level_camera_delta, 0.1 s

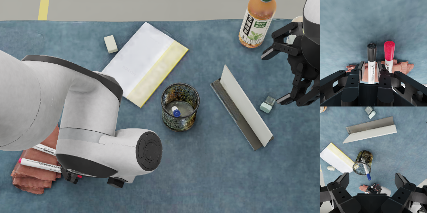R 218 742 368, -46 89 -2, 25 10 -96, 85. L -217 974 284, -61 77 20, -31 0 -95, 25. Camera 1004, 0 92 38, 100 0 0

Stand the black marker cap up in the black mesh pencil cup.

R500500500500500500501 L502502499499500500475
